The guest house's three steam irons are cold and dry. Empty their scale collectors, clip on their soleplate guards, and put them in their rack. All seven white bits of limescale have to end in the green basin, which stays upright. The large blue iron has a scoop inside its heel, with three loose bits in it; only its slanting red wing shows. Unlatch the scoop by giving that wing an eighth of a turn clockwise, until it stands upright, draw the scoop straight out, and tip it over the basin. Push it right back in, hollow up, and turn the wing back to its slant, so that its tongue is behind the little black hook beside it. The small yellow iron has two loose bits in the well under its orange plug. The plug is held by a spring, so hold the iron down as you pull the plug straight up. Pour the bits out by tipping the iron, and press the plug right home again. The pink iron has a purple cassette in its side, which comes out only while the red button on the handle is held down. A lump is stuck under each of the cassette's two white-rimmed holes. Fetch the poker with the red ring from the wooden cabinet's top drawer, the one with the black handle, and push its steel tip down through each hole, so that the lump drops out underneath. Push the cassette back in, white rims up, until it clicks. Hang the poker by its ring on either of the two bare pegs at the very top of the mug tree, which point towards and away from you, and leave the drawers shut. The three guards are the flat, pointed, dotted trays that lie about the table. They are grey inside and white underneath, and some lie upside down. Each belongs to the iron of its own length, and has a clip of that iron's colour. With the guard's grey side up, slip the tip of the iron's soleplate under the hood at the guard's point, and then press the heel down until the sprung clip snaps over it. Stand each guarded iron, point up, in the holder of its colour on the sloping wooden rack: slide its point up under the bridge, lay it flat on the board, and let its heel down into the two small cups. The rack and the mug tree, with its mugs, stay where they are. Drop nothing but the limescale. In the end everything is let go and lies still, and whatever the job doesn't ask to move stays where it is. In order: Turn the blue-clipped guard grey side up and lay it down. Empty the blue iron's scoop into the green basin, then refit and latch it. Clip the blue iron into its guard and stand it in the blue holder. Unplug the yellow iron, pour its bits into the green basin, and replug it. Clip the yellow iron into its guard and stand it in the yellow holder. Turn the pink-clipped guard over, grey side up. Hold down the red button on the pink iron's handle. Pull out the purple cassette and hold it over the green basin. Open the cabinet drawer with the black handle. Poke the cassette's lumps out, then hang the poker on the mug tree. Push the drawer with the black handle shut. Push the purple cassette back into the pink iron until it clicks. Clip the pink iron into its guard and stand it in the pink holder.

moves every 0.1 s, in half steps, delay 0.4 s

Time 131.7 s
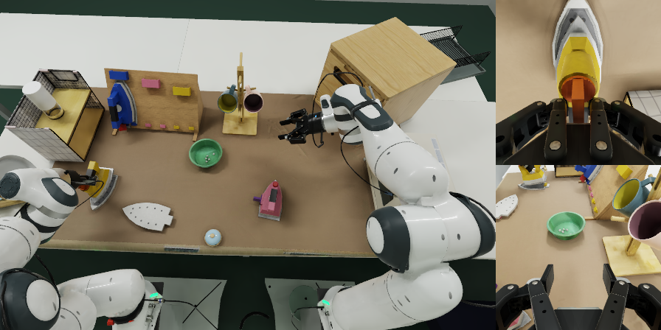C561 R532712401415550513515500599064e589630283 L353739362506588548401500511025e396629241

L500496502
hold
hold
hold
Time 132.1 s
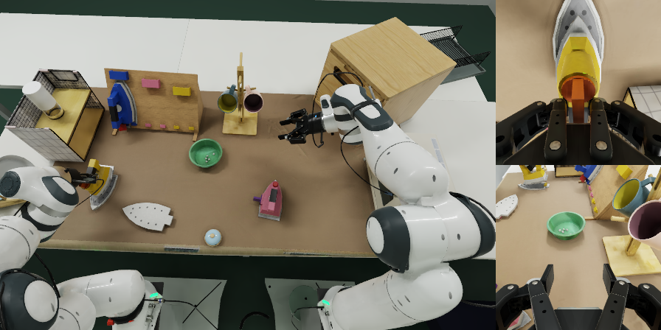C561 R532712401415550513515500599064e589630283 L353738364506587549401500512025e396629241

L502506496
L502512494
L503520490
L503528488
L501532486
L499532488
L497526490
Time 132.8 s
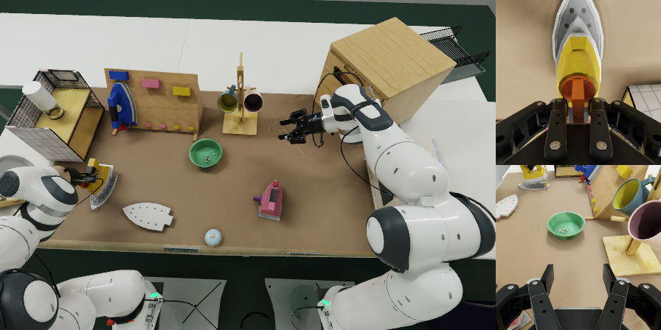C561 R532712401415550513515500599064e589630283 L353738364506587550401501512025e396629241

L496520494
L497516488
L495512484
L494512476
